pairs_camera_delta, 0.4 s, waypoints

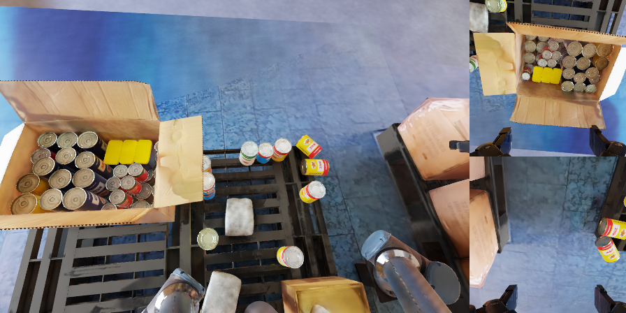R 654 -42 620, -10 -12 99, -98 15 -8, 88. L -330 -34 227, -12 -10 99, -99 12 -11, 88. Camera 1102, 7 -39 -92

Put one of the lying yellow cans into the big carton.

R: position x=-52 y=-17 z=+36 rotation rx=-3.7 ry=-0.5 rz=-5.2
